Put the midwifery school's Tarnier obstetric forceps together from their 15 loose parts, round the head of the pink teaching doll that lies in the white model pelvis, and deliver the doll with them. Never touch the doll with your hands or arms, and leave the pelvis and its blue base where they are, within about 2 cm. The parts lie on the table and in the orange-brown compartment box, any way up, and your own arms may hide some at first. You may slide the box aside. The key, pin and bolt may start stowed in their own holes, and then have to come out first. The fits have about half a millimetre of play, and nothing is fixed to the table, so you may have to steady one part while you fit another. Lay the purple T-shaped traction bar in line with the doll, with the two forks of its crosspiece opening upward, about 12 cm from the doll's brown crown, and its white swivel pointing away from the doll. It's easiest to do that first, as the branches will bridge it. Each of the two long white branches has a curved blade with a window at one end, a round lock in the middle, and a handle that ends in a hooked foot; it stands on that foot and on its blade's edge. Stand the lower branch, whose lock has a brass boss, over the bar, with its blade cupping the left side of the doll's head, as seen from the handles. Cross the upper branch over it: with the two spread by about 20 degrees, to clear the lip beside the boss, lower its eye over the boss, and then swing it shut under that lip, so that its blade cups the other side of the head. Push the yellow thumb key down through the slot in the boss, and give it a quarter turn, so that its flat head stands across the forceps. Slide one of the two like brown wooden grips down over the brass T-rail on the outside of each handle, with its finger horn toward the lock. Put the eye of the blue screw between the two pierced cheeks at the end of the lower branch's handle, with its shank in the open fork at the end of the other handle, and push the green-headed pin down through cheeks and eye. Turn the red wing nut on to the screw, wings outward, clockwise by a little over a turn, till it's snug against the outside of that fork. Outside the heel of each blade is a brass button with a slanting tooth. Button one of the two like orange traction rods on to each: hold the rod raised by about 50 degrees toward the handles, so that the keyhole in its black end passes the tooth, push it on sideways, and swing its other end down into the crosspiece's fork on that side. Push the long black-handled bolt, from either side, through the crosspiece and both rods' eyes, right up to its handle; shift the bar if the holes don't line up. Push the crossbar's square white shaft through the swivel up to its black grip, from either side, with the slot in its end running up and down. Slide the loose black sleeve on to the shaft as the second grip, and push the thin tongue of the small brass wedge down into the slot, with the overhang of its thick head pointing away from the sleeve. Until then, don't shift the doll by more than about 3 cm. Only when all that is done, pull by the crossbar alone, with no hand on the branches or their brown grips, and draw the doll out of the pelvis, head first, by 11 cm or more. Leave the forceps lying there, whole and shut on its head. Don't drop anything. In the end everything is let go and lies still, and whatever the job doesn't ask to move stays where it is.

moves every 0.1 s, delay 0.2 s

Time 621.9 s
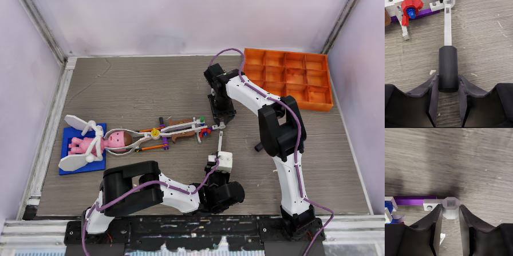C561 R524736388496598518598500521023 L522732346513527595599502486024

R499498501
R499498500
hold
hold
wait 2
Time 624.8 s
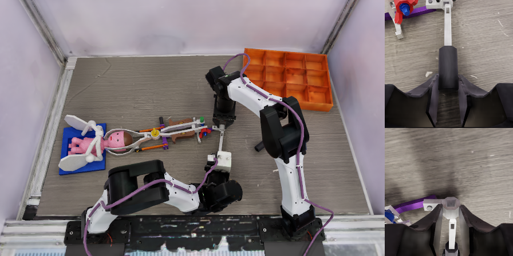C561 R525737385502598518599500487023 L523735348515526595599500484024

R500498501
R500498501
hold
hold
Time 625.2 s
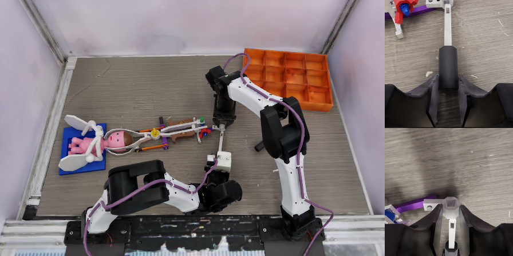C561 R525736385502598518599500487023 L523735348515526595599500484024

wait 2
L501499501
L501499502500499500490
L501500503501498500490
L501500504
L502500504
L502500504
L502500503
L503499502
L503500502
L503500502
L502499502
L502498502
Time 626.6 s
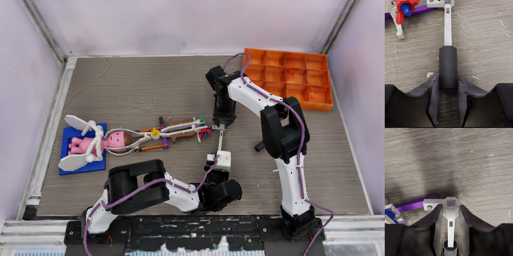C561 R525736385502598519599500487023 L523736348515527595599500485024

L500497502
L499498501
L498499501
L498500501
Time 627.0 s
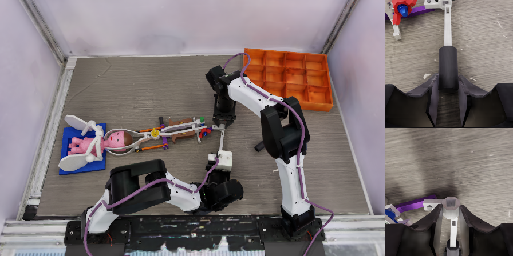C561 R525736385502598519599500487023 L523735349515526595599500485024

hold
hold
hold
hold
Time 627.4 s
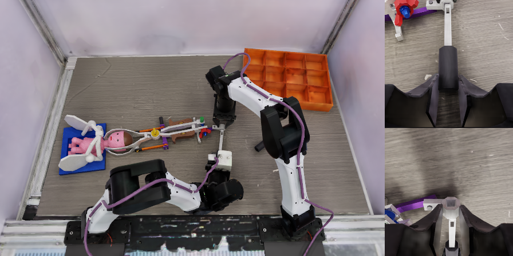C561 R525736385502598519599500487023 L523735349514525596599500486024

hold
L498501500
L496501501
L496501501
L497501500
L497501499
L498501499
L498501499
L498501499
hold
